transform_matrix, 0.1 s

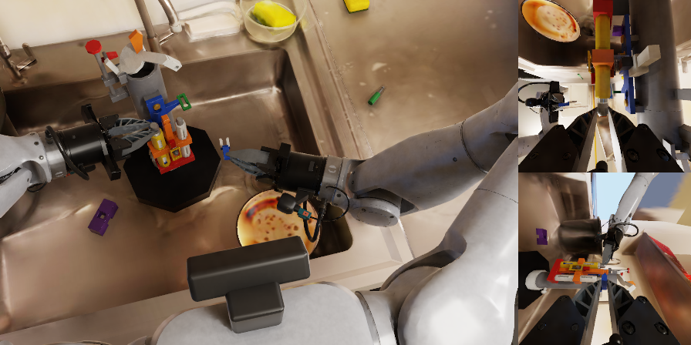R 349 -25 314, 45 89 3, -3 -2 100, 7. L 433 103 320, 25 -93 -28, 97 26 3, 15. Camera -71 19 1115, 43 -9 -90, -21 -98 0
right matrix: -0.891 -0.026 0.453 0.349 0.453 -0.019 0.891 -0.025 -0.014 0.999 0.029 0.314; gripper: 0.007
left matrix: -0.046 0.966 0.254 0.433 0.276 0.257 -0.926 0.103 -0.960 0.028 -0.278 0.320; gripper: 0.015

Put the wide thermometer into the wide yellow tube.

right matrix: -0.891 -0.026 0.453 0.349 0.454 -0.019 0.891 -0.025 -0.014 0.999 0.029 0.314; gripper: 0.000
left matrix: -0.050 0.965 0.256 0.433 0.279 0.259 -0.925 0.103 -0.959 0.025 -0.282 0.315; gripper: 0.000
